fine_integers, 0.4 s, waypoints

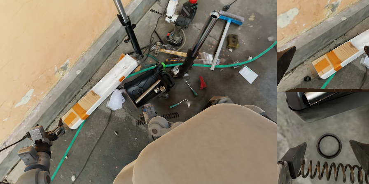R 274 -101 49, 42 -7 -91, -18 -98 0, 69. L 413 329 380, 77 -22 -60, -26 -97 2, 101. Camera 111 51 1205, 25 -15 -96, -51 -86 0
27437,-10144,4885,30209,-2754,6693,6934,41330,32905,38026,26709,-3382,13387,10140

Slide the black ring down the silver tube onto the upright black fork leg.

26912,-10435,1481,30170,-2695,6677,6899,41330,32905,38026,26709,-3382,13387,10140
